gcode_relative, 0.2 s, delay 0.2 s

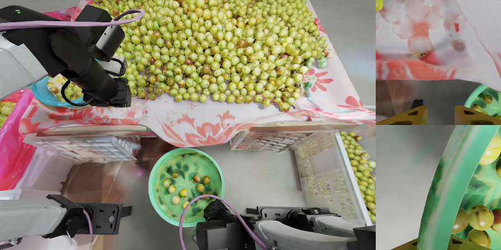R 20 -75 300, 21 26 -94, 66 68 33, 8. L 296 195 544, 22 1 -97, 1 -100 -1, 18. Camera 54 2 923, 42 1 -91, 2 -100 -1

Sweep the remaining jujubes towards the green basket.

T1 G91 G1 X-4.7 Y2.0 Z30.1 A0.1 B0.1 C-0.3 S0.0
T2 G91 G1 X0.0 Y0.2 Z-0.5 A0.0 B0.0 C0.0 S18.0
